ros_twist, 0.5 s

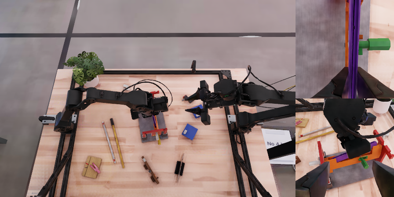R 26 -152 281, 7 85 -53, 100 -9 0, 45. L 60 -2 106, 24 -21 -95, 17 -95 25, 8. Camera -303 8 1029, 43 1 -90, 1 -100 -1

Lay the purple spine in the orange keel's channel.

right_twist: {linear: {x: 0.000, y: 0.000, z: 0.000}, angular: {x: 0.00, y: 0.00, z: 0.00}}
right_gripper: {position: 0.045}
left_twist: {linear: {x: 0.006, y: -0.004, z: -0.026}, angular: {x: -0.05, y: 0.35, z: -0.09}}
left_gripper: {position: 0.000}
